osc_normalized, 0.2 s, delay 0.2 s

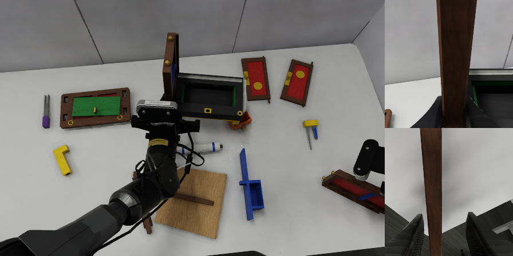R 236 -436 128, -9 -22 -97, 83 -55 5, 39. L 464 27 171, 94 -14 -32, -16 -99 -3, 16. Camera 156 6 760, 37 -4 -93, -9 -100 1

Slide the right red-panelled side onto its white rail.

[-0.028, -0.025, 0.011, -0.014, 0.020, 0.001, 0.21, 0.000, 0.000, 0.000, 0.000, 0.000, 0.000, 1.00]
